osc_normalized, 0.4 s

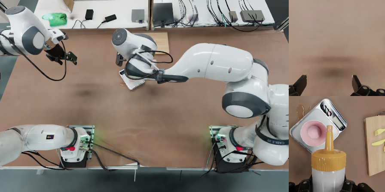R 451 70 223, 27 -17 -95, 94 -16 30, 45. L 440 518 254, 0 0 -100, -1 -100 0, 84. Camera -17 32 929, 33 2 -94, 0 -100 -2

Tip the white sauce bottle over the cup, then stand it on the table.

[-0.004, -0.083, 0.000, 0.026, 0.003, 0.024, 0.89, 0.000, 0.000, 0.000, 0.000, 0.000, 0.000, -1.00]
